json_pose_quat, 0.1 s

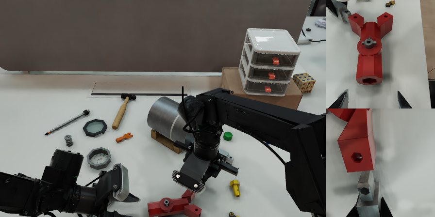R 385 -101 24, 0 0 -100, 57 82 0, 18. L 282 69 39, 13 -86 -50, -99 -15 1, 49. Camera -43 1 606, 77 0 -63, 0 -100 0
{"right": {"position": [0.385, -0.101, 0.024], "rotation": [0.001, 0.299, 0.954, 0.001], "gripper": 0.018}, "left": {"position": [0.282, 0.069, 0.039], "rotation": [0.329, 0.658, -0.562, 0.378], "gripper": 0.049}}

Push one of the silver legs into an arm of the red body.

{"right": {"gripper": 0.000}, "left": {"position": [0.290, 0.050, 0.028], "rotation": [0.325, 0.662, -0.558, 0.380], "gripper": 0.048}}
